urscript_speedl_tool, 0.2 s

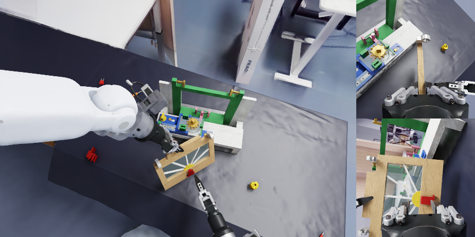R 66 772 143, -35 28 90, 24 95 -20, 45. L 9 665 221, 50 87 -2, 47 -29 -83, 12. Camera 898, 0 90 44, 100 0 0

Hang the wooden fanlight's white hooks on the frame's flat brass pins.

speedl(in_tool([0.070, -0.047, 0.008, -0.05, -0.15, -0.45]), a=5) # right
rq_move(127) # right
speedl(in_tool([-0.002, 0.002, -0.142, 0.00, 0.00, 0.00]), a=5) # left
rq_move(255) # left
